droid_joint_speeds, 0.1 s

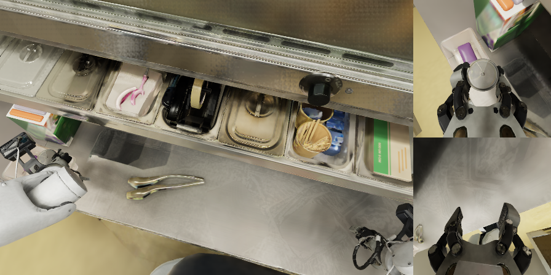R joints -86 48 74 -130 85 31 11, 338 -368 97, 32 -2 -95, -57 -80 -17, 84. L joints 77 27 -60 -135 -101 53 53, 320 530 135, 39 66 -65, 86 -51 0, 51. Camera 182 27 864, 41 11 -91, 26 -97 0

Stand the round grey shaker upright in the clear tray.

[0.00, 0.00, 0.00, 0.00, 0.00, 0.00, 0.00, 0.30, 0.44, 0.35, -0.27, 0.06, -0.39, -0.34, 0.11, 0.91]
